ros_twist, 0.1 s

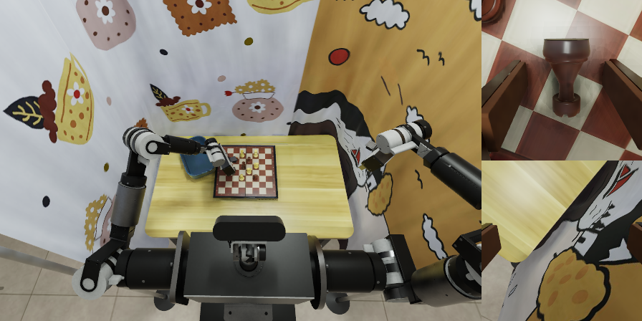R 376 -446 409, 28 -1 -96, 63 -75 20, 74. L 544 89 46, 11 -25 -96, -91 -41 0, 44. Camera -131 2 1222, 53 3 -85, 2 -100 -2

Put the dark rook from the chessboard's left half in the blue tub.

right_twist: {linear: {x: 0.000, y: 0.000, z: 0.000}, angular: {x: 0.00, y: 0.00, z: 0.00}}
right_gripper: {position: 0.074}
left_twist: {linear: {x: 0.004, y: 0.004, z: 0.005}, angular: {x: 0.00, y: 0.00, z: 0.00}}
left_gripper: {position: 0.000}
